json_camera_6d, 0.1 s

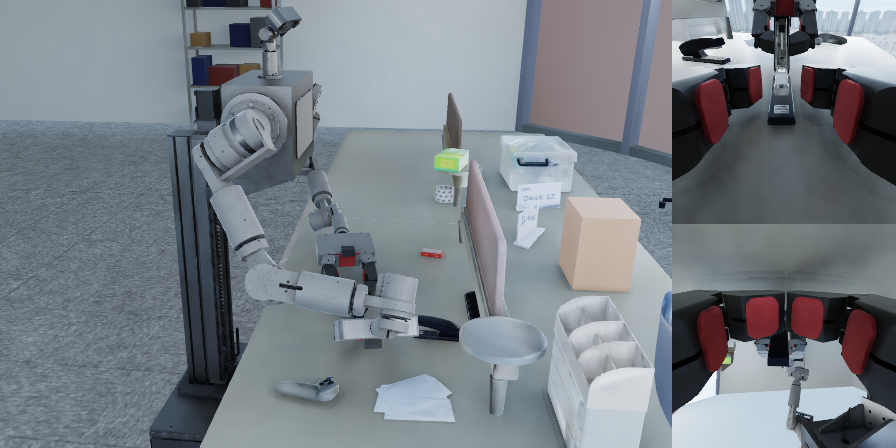R 67 275 1714, -10 18 98, -99 3 -11, 1. L 53 202 1878, 10 54 -83, -99 8 -7, 48. Base. Head -7 49. Camera 868, 0 -94 -34
{"right": {"position": [0.067, 0.275, 1.714], "rotation": [0.046, 0.984, -0.172, -0.994, 0.028, -0.107], "gripper": 0.001}, "left": {"position": [0.053, 0.202, 1.878], "rotation": [-0.023, -0.838, -0.546, -0.994, 0.075, -0.074], "gripper": 0.048}, "base": [0.000, 0.000, 0.000], "head": [-0.121, 0.861]}

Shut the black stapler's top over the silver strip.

{"right": {"position": [0.067, 0.275, 1.714], "rotation": [0.048, 0.984, -0.172, -0.994, 0.029, -0.107], "gripper": 0.000}, "left": {"position": [0.054, 0.203, 1.877], "rotation": [-0.023, -0.836, -0.548, -0.994, 0.076, -0.074], "gripper": 0.039}, "base": [0.000, 0.000, 0.000], "head": [-0.121, 0.859]}
